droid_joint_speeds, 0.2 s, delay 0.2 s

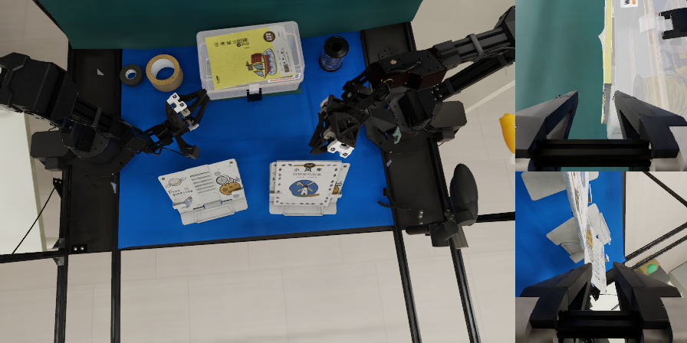R joints 13 -25 28 20 54 -161, -128 -148 271, -39 48 -79, -87 10 49, 19. L joints -15 8 65 127 81 -77, 75 120 162, 60 -80 3, 1 -2 -100, 34. Camera -318 -2 941, 21 -1 -98, -8 -100 0

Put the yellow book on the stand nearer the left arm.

[0.00, 0.00, 0.00, 0.00, 0.00, 0.00, 0.67, 0.00, 0.01, -0.02, 0.00, -0.02, 0.00, 0.43]
